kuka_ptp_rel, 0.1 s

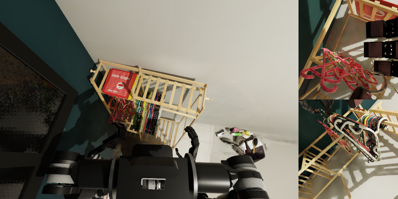R joints 69 -97 -85 -45 -1 -100 53, 188 -205 141, 32 66 68, 95 -21 -24, 117, tips -37 84 167, 69 210 227, 66 239 203, 64 257 170. L joints 99 101 -104 -62 74 -87 25, 316 300 87, 46 -60 -65, -68 23 -69, 35, tips -23 -99 156, -25 -148 162, -40 -151 125, -39 -169 98. Camera 74 8 1368, 37 2 -93, 3 -100 -1

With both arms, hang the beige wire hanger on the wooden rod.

L: PTP_REL {A1 -0.30, A2 0.02, A3 0.69, A4 1.97, A5 -2.91, A6 -1.48, A7 0.63}
L: GRIP(34.5)
